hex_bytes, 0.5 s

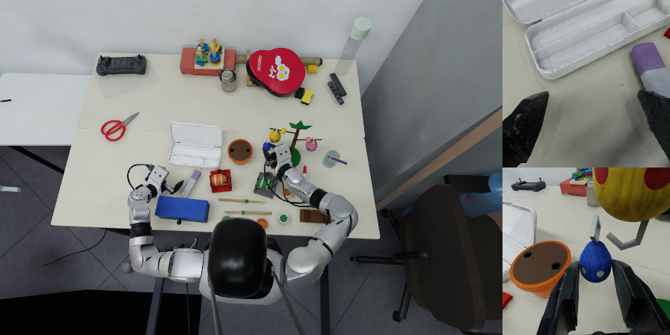R 60 901 416, -48 27 83, 87 9 48, 29. L -298 968 334, 44 58 68, 81 7 -58, 83. Camera 1004, 0 94 35, 100 0 0

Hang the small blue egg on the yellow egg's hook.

7F484F7B97988A0800FFF800800800800800800000
